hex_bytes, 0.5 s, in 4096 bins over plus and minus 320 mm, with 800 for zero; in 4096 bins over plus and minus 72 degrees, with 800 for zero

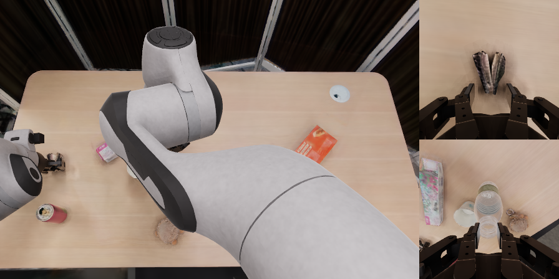R -102 639 238, -15 98 -16, 73 0 -68, 25. L -498 863 236, -2 99 15, 99 0 15, 45. Camera 890, 1 93 37, 100 -2 0

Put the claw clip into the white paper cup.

7E6800797800800800B427FE801814800800800F37
